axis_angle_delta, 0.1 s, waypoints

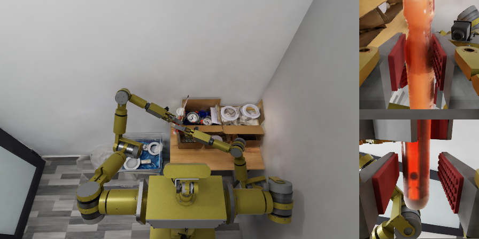R 414 34 295, 46 89 -7, 22 -19 -96, 36. L 447 27 302, -22 -85 -48, -43 -36 83, 22. Camera -183 30 1258, 56 -1 -83, 0 -100 0

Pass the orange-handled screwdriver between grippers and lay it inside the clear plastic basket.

right position: 0.0 0.0 0.0; rotation: 0.97 -0.23 0.03 0.8; gripper: 3.9
left position: 0.0 0.0 0.0; rotation: 0.24 -0.94 0.25 0.4; gripper: 1.3
